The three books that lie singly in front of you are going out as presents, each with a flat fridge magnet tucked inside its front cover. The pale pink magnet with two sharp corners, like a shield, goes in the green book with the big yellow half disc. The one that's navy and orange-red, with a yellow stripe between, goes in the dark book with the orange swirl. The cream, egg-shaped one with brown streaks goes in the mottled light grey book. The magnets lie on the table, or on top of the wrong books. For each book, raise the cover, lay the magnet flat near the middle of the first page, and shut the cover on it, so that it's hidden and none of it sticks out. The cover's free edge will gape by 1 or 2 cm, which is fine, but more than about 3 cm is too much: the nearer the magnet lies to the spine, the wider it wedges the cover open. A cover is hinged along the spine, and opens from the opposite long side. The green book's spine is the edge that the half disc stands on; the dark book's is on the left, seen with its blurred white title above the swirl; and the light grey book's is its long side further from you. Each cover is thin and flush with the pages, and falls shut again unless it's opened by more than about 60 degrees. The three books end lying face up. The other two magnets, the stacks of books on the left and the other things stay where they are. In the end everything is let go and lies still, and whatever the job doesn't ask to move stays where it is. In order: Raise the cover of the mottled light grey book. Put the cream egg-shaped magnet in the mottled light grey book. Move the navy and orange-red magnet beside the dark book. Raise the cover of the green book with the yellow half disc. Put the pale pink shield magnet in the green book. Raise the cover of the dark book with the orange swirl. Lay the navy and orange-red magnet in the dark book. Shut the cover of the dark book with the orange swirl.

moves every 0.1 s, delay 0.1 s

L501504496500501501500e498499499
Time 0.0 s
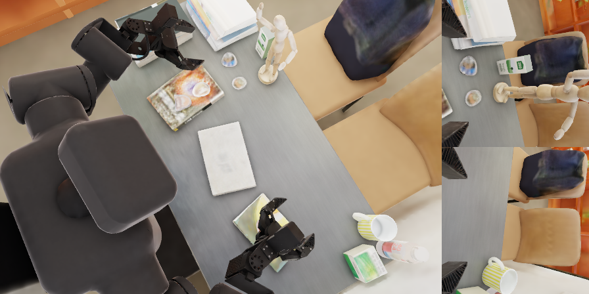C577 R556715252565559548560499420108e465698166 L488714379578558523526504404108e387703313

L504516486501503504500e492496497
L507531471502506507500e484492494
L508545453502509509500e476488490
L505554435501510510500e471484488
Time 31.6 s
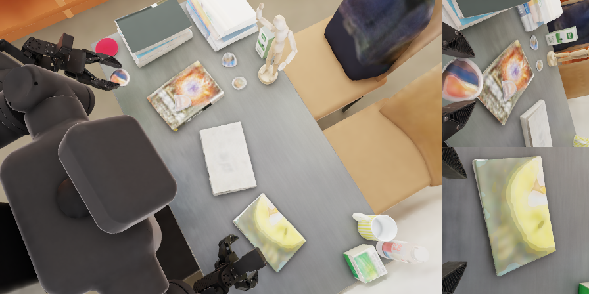C577 R522756222541588523550500413108e438681158 L419733363583556498498500400064e351664287

L502528500e496501518
L503527501e494497522
L500533496
L500537497
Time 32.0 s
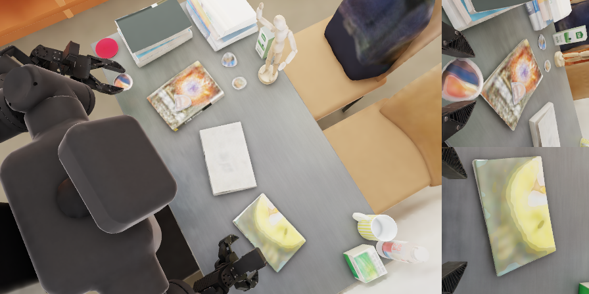C577 R522756222541588523550500413108e438681158 L419743364583556499498501400064e350665293

L503522500e500505516
L503522501e499503519
L500528498
L501524497
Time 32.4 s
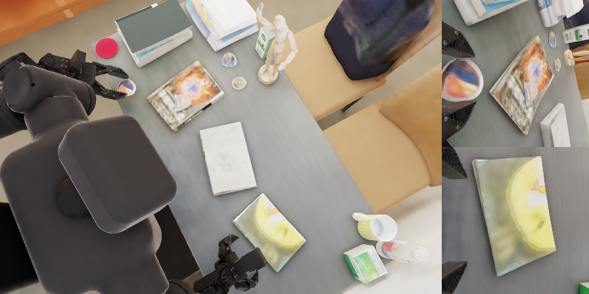C577 R522756222541588523550500413108e438681158 L418756363582557498498500400064e352669299

L504513500
L503510501e500501512
L502506501500501500515e498498511
L500503498499501501515
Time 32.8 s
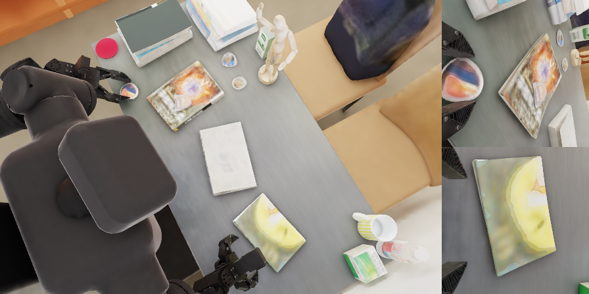C577 R522756222541588523550500413108e438681158 L419762364583556499498500400064e353672302

L501501499500500500512
L502500499500501500505
hold
hold
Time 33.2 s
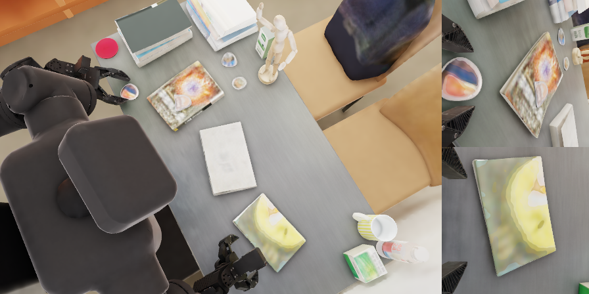C577 R522756222541588523550500413108e438681158 L419762363582557498498500400077e352671302

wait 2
L501482500500500500505
L501465500500500500505
L498474501
L497492500
L498500500
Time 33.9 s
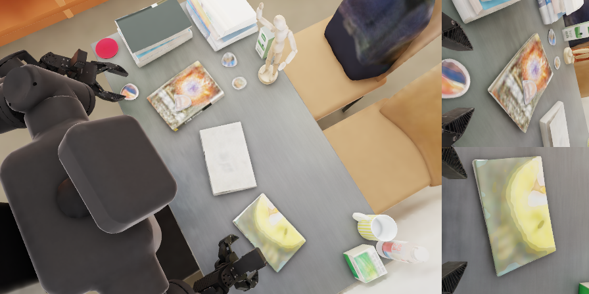C577 R522756222541588523550500413108e438681158 L419753363582557497497500400081e350666301

hold
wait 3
R502515500500500500477
R504530501500499500477
R501522502500499501481
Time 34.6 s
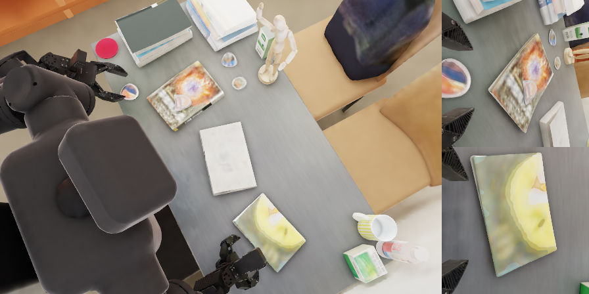C577 R523760222541588523549500413099e439681157 L419753363582557497497500400082e350666301

R501511503500499501492
R504509504e511504497
R504507503e511504497
R504504503
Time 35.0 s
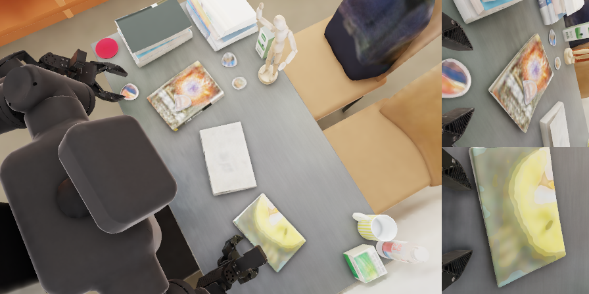C577 R523765223540588524550500414085e442682157 L419753363582557497497500400082e350666301

R505501504
R504500504
R504499503
R503499503
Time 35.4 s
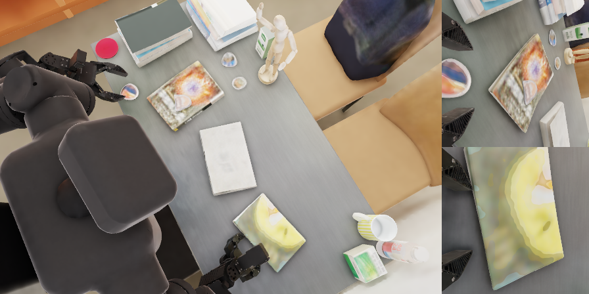C577 R525766224540588524551500414085e444684157 L419753363582557497497500400082e350666301

R503498502
R504497502
R504496503
R505495503e507502498
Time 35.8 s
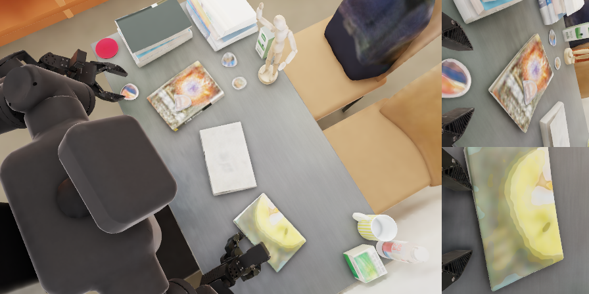C577 R525766225540589523551500414085e445685158 L419753363582557497497500400082e350666301

R506495503e508501497
R506496502
R505494502
R505492502
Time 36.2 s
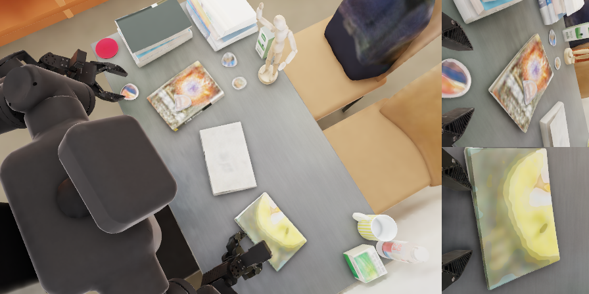C577 R526764226540589524551500414085e446686158 L419753363582557497497500400082e350666301

R505489502
R505487502
R507482504
R509477505
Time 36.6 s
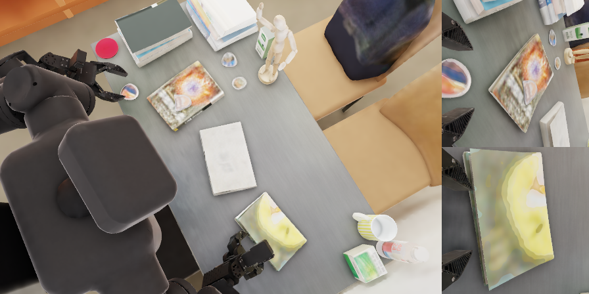C577 R527760227539589523551500414085e447688159 L419753363582557497497500400082e350666301

R515470510501505497500e509513511
R520466514502509494500e508517517
R518469514503512492500
R513473513505515491500
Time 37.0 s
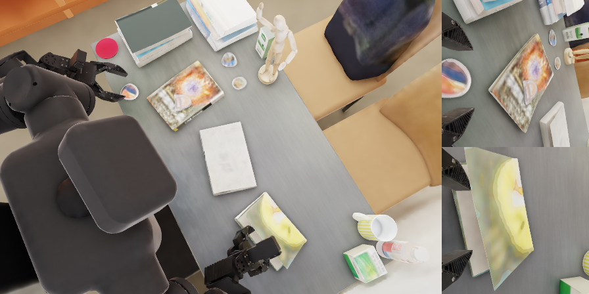C577 R532749230546587520543499410085e449693165 L419753363582557497497500400082e350666301

R510478516505516491500e487502512
R508482516503516492500e495503509
R508487520503514492500
R511488523503515491500
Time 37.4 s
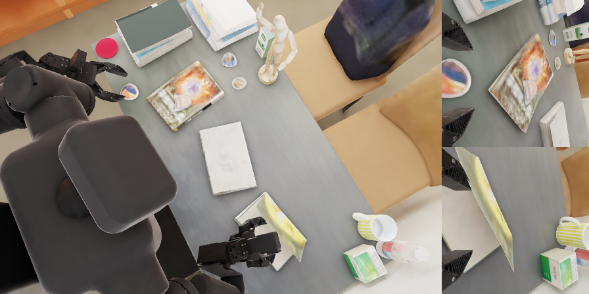C577 R538740235561578511519499402085e444696173 L419753363582557497497500400082e350666301

R511492524502515492500
R512495526502515492500e516516521
R496488509502508496500e513502492
R480482493
